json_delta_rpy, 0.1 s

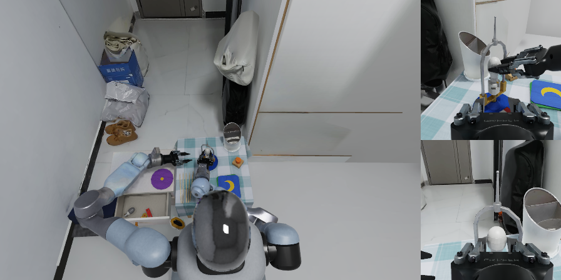R 587 22 154, 92 -15 -37, -17 -99 -2, 35. L 554 132 151, 27 -85 -45, -95 -31 1, 42. Camera -81 20 1327, 54 -1 -84, -5 -100 -2

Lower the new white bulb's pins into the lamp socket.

{"right": {"position": {"x": -0.3, "y": -0.1, "z": -0.9}, "grip": 0.00}}
